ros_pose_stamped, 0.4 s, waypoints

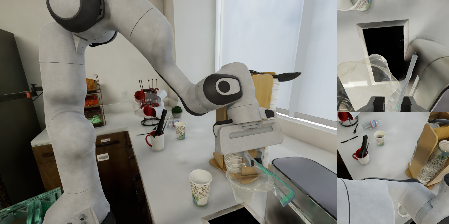R 403 -368 242, -15 -39 -91, 93 -36 0, 16. Camera -19 -571 519, 54 79 -27, 81 -58 -6
pose: {position: {x: 0.4026, y: -0.3683, z: 0.2417}, orientation: {x: 0.806, y: 0.553, z: -0.176, w: 0.120}}
gripper: {position: 0.0160}

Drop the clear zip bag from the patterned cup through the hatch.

pose: {position: {x: 0.4028, y: -0.3830, z: 0.2254}, orientation: {x: 0.796, y: 0.568, z: -0.173, w: 0.120}}
gripper: {position: 0.0148}
